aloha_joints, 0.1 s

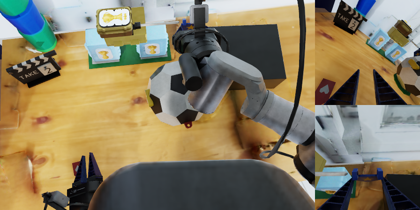R joints -47 -36 50 -99 -3 65 -24, 557 -111 170, 84 5 -54, 7 -100 0, 59. L joints 15 39 -71 -102 -97 77 -68, 209 198 85, 98 11 -17, 19 -79 59, 31. Camera 139 2 888, 26 -1 -97, -4 -100 0
[0.268, 0.675, -1.237, -1.772, -1.690, 1.352, -1.188, 0.30, -0.827, -0.627, 0.874, -1.729, -0.048, 1.137, -0.411, 0.57]

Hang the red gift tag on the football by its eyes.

[0.362, 0.692, -1.256, -1.778, -1.662, 1.360, -0.933, 0.29, -0.827, -0.627, 0.874, -1.729, -0.048, 1.137, -0.411, 0.18]
